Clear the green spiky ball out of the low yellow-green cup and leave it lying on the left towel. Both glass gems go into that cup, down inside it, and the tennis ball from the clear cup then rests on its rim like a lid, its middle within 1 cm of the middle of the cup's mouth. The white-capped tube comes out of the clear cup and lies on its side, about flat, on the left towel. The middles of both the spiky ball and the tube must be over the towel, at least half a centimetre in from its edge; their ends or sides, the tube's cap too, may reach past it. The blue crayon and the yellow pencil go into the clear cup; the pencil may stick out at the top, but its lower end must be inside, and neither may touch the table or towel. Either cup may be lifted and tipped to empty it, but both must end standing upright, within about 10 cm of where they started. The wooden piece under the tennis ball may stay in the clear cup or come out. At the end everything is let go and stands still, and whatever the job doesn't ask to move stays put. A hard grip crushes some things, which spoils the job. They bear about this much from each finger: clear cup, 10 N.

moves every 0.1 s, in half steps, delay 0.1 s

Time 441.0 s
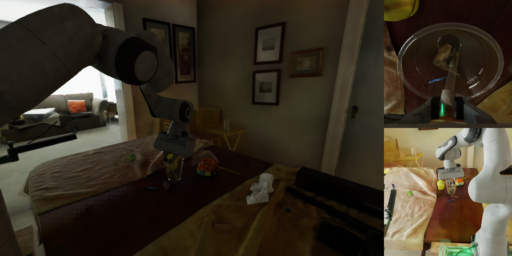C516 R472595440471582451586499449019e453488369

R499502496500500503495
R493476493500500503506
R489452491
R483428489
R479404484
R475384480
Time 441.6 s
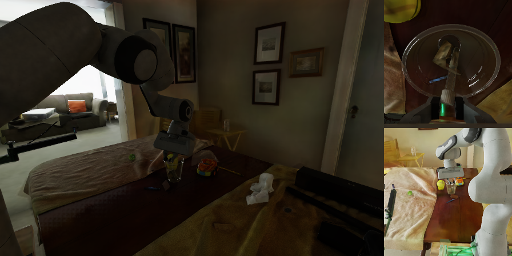C516 R472592440471583452585500448019e452486368

R470376476
R466376474500496500500
R465380473501494499500
R456384476510486496500
R446386480516480493500
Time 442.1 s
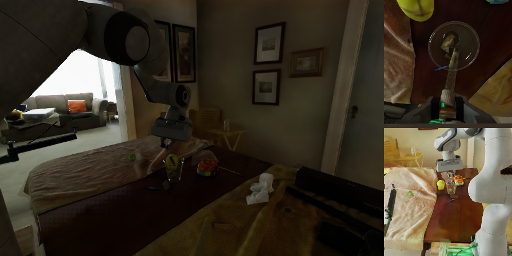C516 R469574440474584453587499450019e448475364

R439398484526470489500
R438408485531464486500
R438438483534460486500
R442464478535458485500
R446496477535456485500
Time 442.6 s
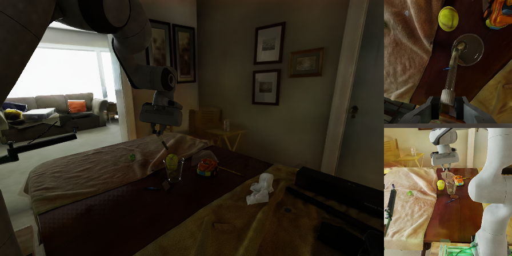C516 R459562445486594469594503466019e440463356

R451520476535456485500
R453542476535456485500
R453554478535456488500
R453560481537456489500
R453562484535454490500
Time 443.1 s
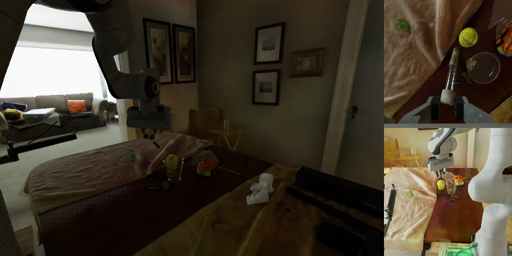C516 R450572447496600493599503489019e436457352

R453564487537454492500
R451566490537456495500
R451572495538456499500
R451578498537456503500
R450582504537456506500
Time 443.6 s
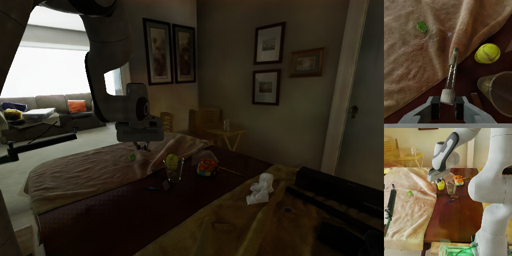C516 R441584447497598519599501513019e439460353

R449584508535456507500
R446586511537456509500
R443586514537454512500
R445580515534456512500
R450572515531462512500
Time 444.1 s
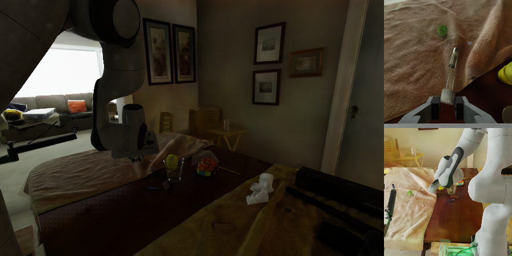C516 R433600448484591539593501537018e448472360

R462558521527468510500
R477536522518476507500
R487526521514482506500
R491518520511486503500
R490514518510488501500
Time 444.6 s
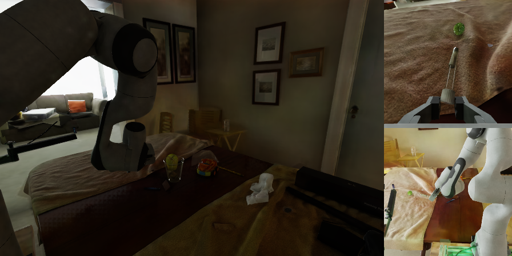C516 R429610449474585545588501547018e455484365

R487512515510490501500
R489510514508490500500
R490512513506490500500
R493514513504490499500
R493514513504492499500
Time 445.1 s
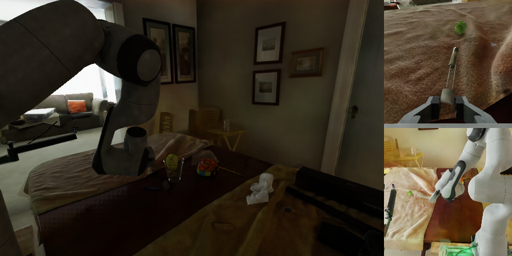C516 R428613449473584547587502548018e457488366

R493512513504492499500
R493506513504492499500
R490500513504492499500
R491496514506492497500
R491494514506492497500
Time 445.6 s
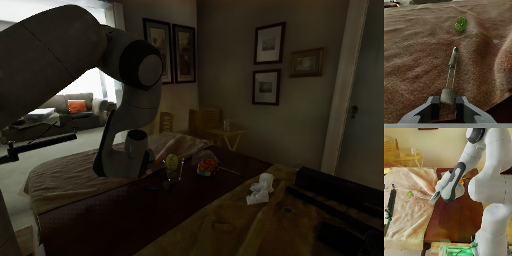C516 R428615449472584547588502548018e457490366

R491494514506492497500
R491494511504492499500
R491494511504492499500
R491494511504492499500
R491494511504492499500
R491494511504492499500
R491494511504492499500
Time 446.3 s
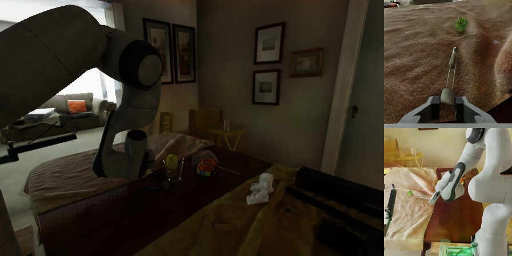C516 R428615449472584547587501549018e457490367

R493496510503494500500
R494496508
R497498506
hold
hold
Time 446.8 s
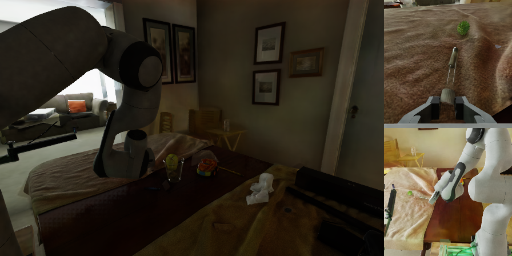C516 R427615451472583548586500551018e457491367

hold
hold
hold
hold
hold
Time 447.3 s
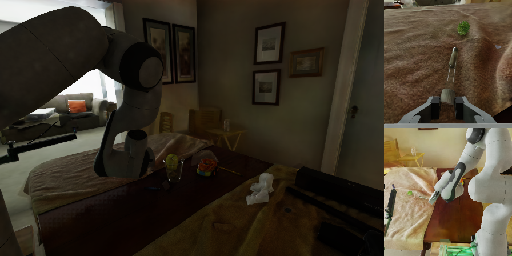C516 R427614451471583547586500551018e457491367

hold
hold
hold
hold
hold
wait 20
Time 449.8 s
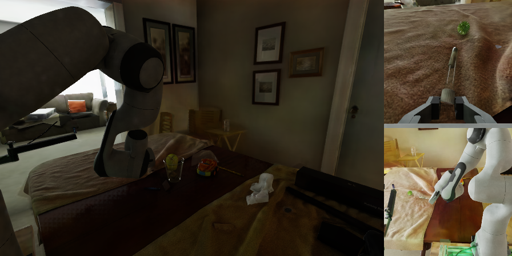C516 R427615451471583547586500552018e458491366

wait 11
R500500500500500500517
R500500500500500500517
R500500500500500500512
hold
hold
hold
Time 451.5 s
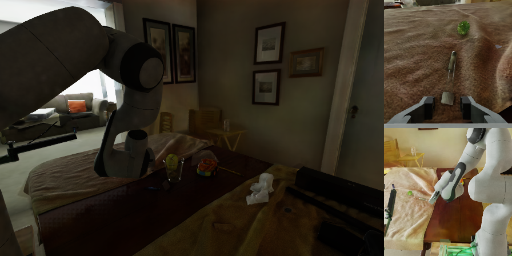C516 R427615451471583547586500552033e458490366

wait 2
R503476494496496496500
R507452490489490491500
R516446482479480484495
R527440473473474479495
R537450463469470474500
R538462456469468472505
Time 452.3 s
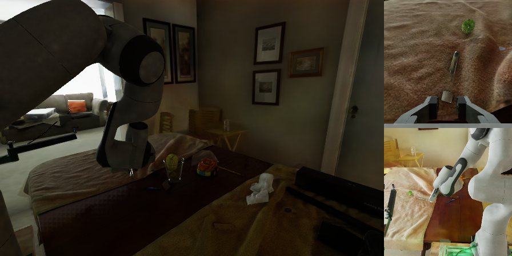C516 R430610450474590534580500560028e459486362

R533474454469466472500
R526482455470466470500
R526484458472466469500
R527484462472466466500
R530482465473464464500
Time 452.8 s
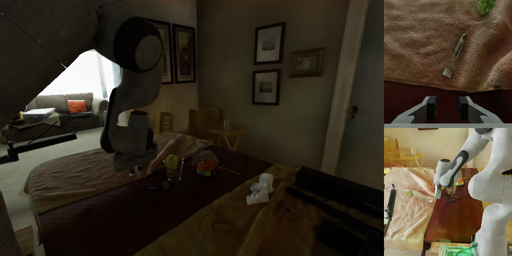C516 R435608443486598511566501575028e457479358

R531480466473464462500
R534482466475464460500
R536482465476464459500
R536482465479464459500
R536482465480466457500
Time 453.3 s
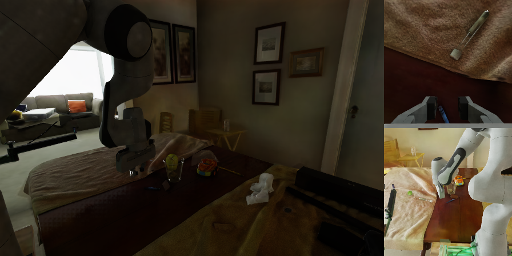C516 R440607438507600495548501588028e451474360

R536482465483466457500
R536480465483466457500
R536480465485466456500
R534482463488466456500
R531486461489468455500
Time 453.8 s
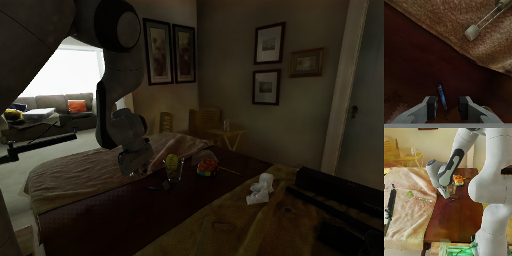C516 R447607435534594490527501596028e443471364

R529492458492472458500
R520492461495480469500
R512496466497488477500
R509498472499492484500
R507500473499494487500
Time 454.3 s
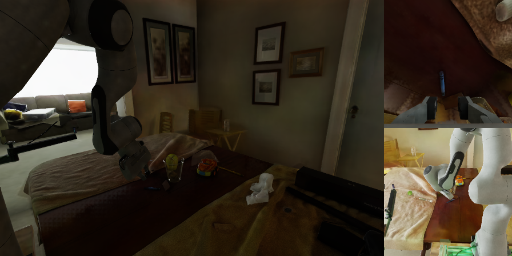C516 R451608432552585492514501599028e439471366

R504504476500496489500
R503510475501496490500
R502514476500496492500
R499512479500498494500
R497510480
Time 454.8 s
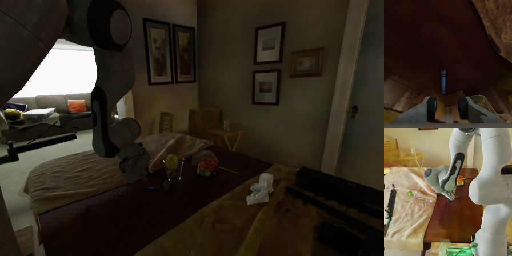C516 R452609431556583494510500599028e438471367

R497508483
R497506483
R497506483
R497506483
R496506484
R496506484
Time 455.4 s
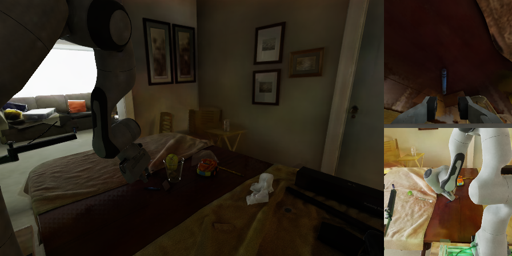C516 R452609430556583494510500600028e438471367

R496506484
R496504487
R497504489
R497504489
R497504489
R497504489
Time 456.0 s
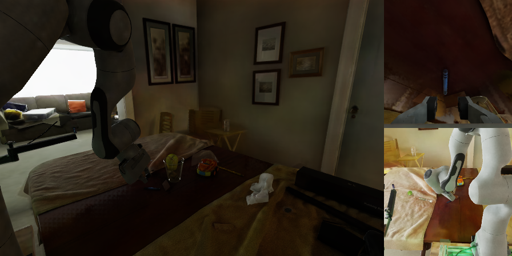C516 R452610430556582494510500599028e438471367

R499502490
R499502493
hold
hold
hold
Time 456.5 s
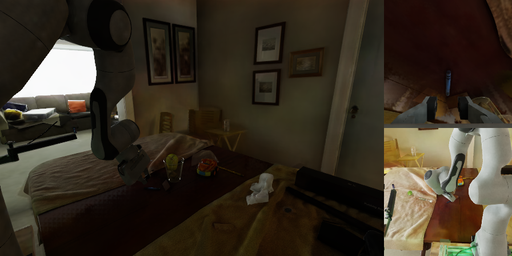C516 R451610428557582494510500599028e438471367

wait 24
R500514500500502500500
R501526501
R501536501500504500500
R500538503
R500540506
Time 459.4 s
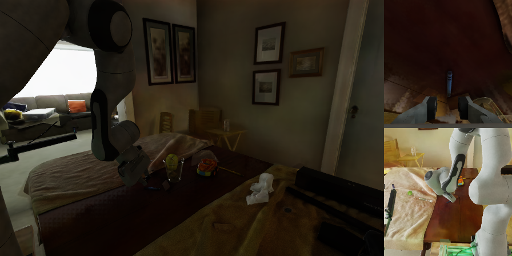C516 R452612427557582493512500599028e438472368

R500538511
R501536516
R501530518500502500500
R500530520
R500532520
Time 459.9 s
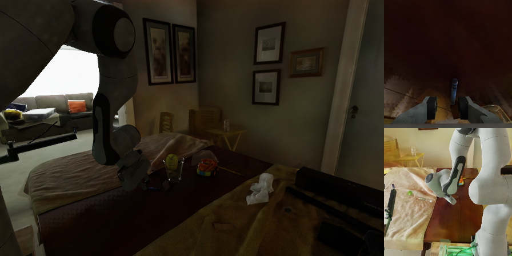C516 R452616426556582493513500599028e439475369

R500532520
R500528520
R500524520
R500520520
R500516517
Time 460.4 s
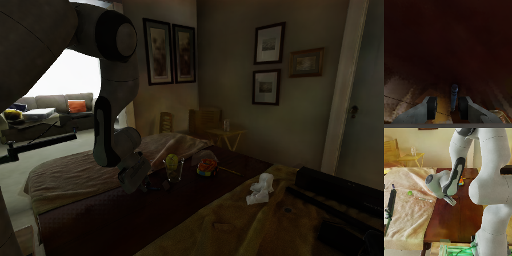C516 R452618426556582492513500599028e440476370

R500514517
R500514517
R500514517
R500514517
R500514517
R500514514
R500512511
R500508506
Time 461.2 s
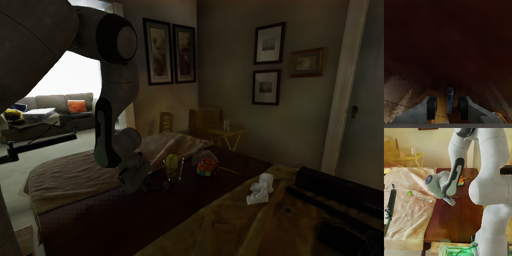C516 R452620428557582493513500599028e440478371

hold
hold
R501498501500500500495
R500500500500500500495
R500500500500500500494
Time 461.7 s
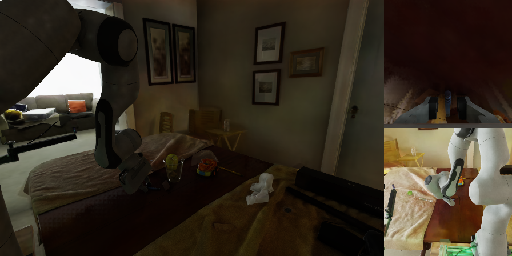C516 R452620429557582493513500599019e439479372

R500500500500500500494
R500500500500500500494
R500500500500500500495
R499500499500500500495
R499500499500500500495
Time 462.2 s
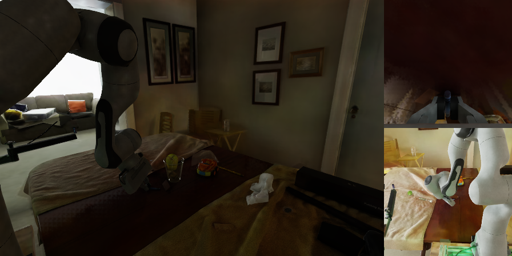C516 R452620429557582493513500599006e439479372

R499500499500500500495
R500500500500500500495
R501464501501500504507
R503428503500500508500
R508390509503500525500
R513358510504500541500
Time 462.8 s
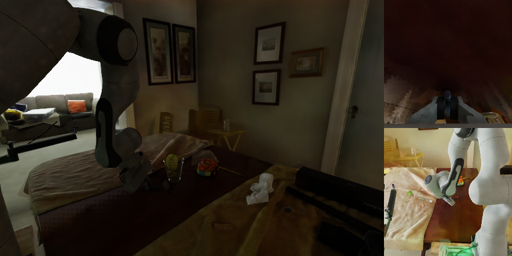C516 R452617431555583493513499599006e440476369

R518340504504500552500
R525338495505498557500
R524348490505498557500
R520364492508498557500
R521386502508498557500
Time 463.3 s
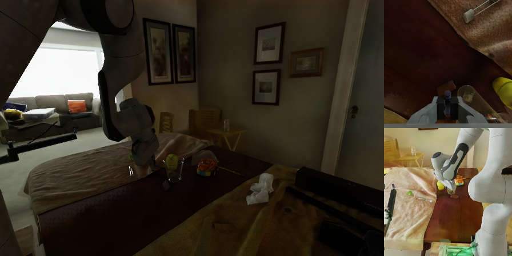C516 R458591437524597496515500599006e445464354

R527406513508496557500
R541444527508496554500
R553474543507496550500
R546496547507498544500
R539532554507498544500
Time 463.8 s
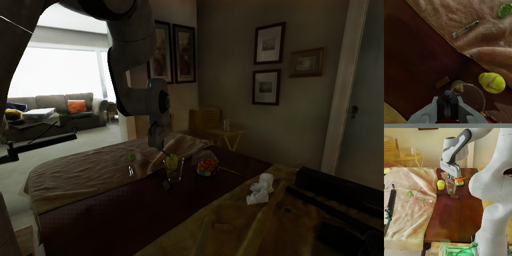C516 R468579441497600500514500599006e453463344

R532556555508498545500
R529562553507496544500
R518570541507498535500
R510566530507498524500
R500558520506498517500
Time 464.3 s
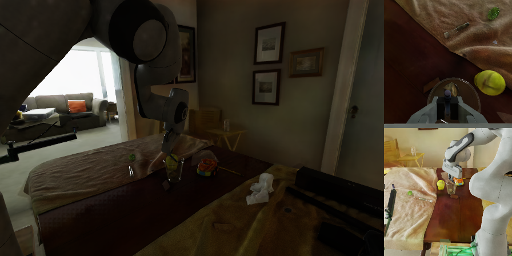C516 R474591447478598502515501599006e464477347

R497546514504496510500
R497532514506496506500
R498522516506496503500
R500516514507494501500
R501512513506494500500
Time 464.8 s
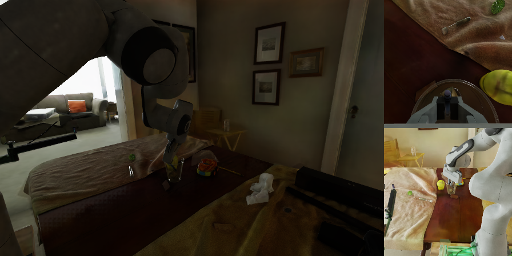C516 R473600447474597501515503599006e468484349

R503510511506494500500
R506510511506496500500
R506512511506496500500
R506512511507494499500
R504506513507494499500
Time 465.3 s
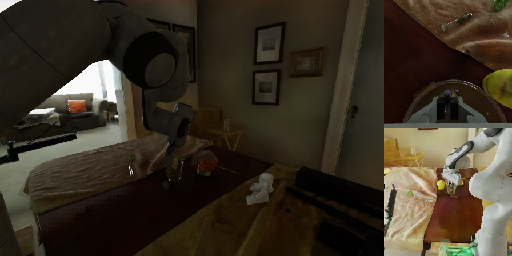C516 R473603447474597501516503599006e468486350

R503502511507494499500
R503496511506494500500
R506494511506494500500
R506492511506494500500
R506492511506494500500
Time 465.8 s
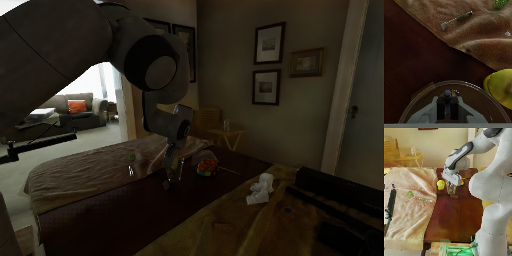C516 R473604448474597501515503599006e468487351

R504494510506494500500
R503494509506494500500
R503494509506494500500
R503494509506494500500
R503494509506494500500
R503494509506494500500
R503494509506496500500
R501494507
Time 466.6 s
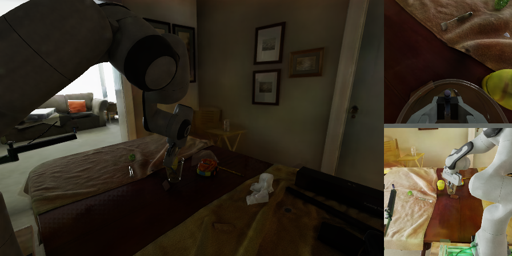C516 R473603448474597502513501599006e468487351

R500496506
R500496503
hold
hold
hold
hold
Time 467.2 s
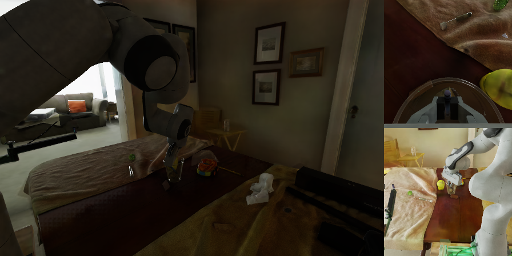C516 R474603449475597503513500599006e468487351

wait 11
R496502499
R496502499
hold
hold
hold
hold
hold
hold
hold
hold
hold
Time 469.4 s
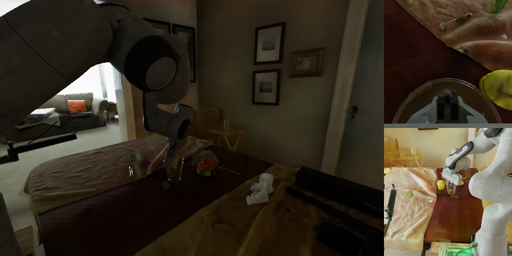C516 R474603449474597504513500599006e469487351

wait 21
R501498499500500500514
R501498499500500500514
R501498499500500500510
hold
hold
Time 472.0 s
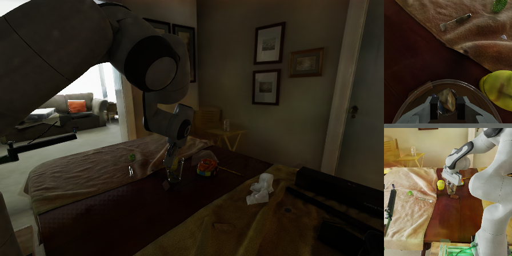C516 R473603449474596504513500599019e469487351

hold
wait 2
R500464500
R500428500
R510406499499514504540
R518396493497524508540
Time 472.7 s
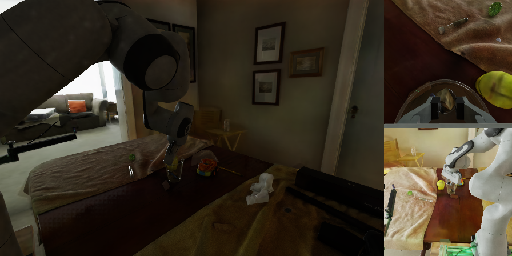C516 R473597450472596506515498599033e469485349

R545426489499536513540
R565462486498544516523
R582500489500550517511
R589522496503550520500
R568524506503538514500
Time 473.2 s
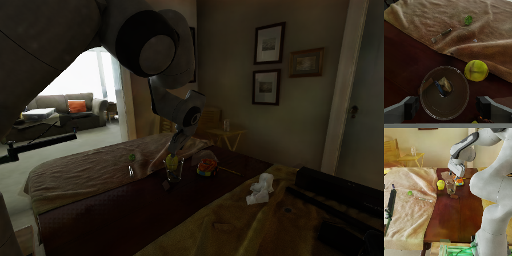C516 R485587447467593515538499593076e470481342

R571530517506540517500
R573534526507542518500
R561530527506536514500
R573534526507538516500
R582534523508542517500
